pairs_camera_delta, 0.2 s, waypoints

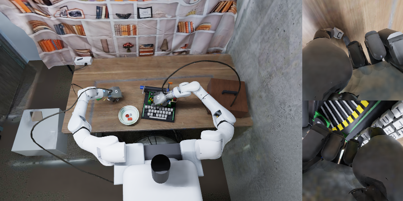R 52 44 1388, -3 32 95, 98 20 -4, 15, tips -44 -152 230, -44 -175 231, -14 -138 140, 5 -143 133, 20 -150 124. L -277 -13 1497, -20 22 95, 77 -57 29, 25, tips -65 150 220, -64 184 220, -32 150 130, -9 154 129, 2 168 111. Camera 1332, -1 -47 -88

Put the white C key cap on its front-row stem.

R: position x=+0 y=+4 z=+5 rotation rx=-0.2 ry=+0.0 rz=+0.0 grip=-6 thumb thumb_x=+0 thumb_y=+0 thumb_z=+0 index index_x=+0 index_y=+0 index_z=+0 | L: position x=+0 y=+3 z=+7 rotation rx=+0.1 ry=+0.0 rz=-0.1 grip=+3 thumb thumb_x=+0 thumb_y=+0 thumb_z=+0 index index_x=+0 index_y=+0 index_z=+0 middle middle_x=+0 middle_y=+0 middle_z=+0 little little_x=+0 little_y=+0 little_z=+0
